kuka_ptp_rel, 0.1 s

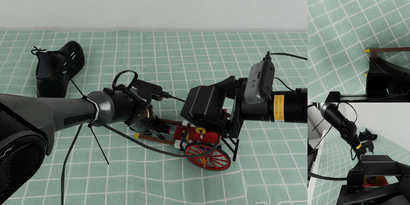R joints 10 88 -50 -90 -51 61, 332 -60 176, 34 84 -41, 93 -37 1, 79. L joints -35 114 -71 11 25 -20, 386 62 15, 37 -17 -91, -39 -92 1, 12. Camera 12 52 577, 63 -1 -77, -1 -100 1

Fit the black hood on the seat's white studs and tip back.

R: PTP_REL {A1 -0.12, A2 0.20, A3 0.36, A4 0.42, A5 -0.09, A6 -0.74}
R: GRIP(39.1)
L: GRIP(6.1)
